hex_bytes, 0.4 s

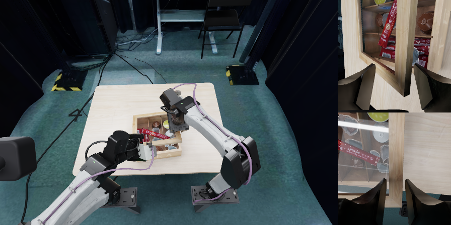R 30 728 392, -5 94 34, 99 0 15, 30. L -148 739 333, 50 62 61, 15 63 -76, 63. Camera 884, -1 83 56, 100 1 0

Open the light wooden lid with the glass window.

7FA81F7D17EE7D27F66BB7E484281F7BA7F37FD7D0
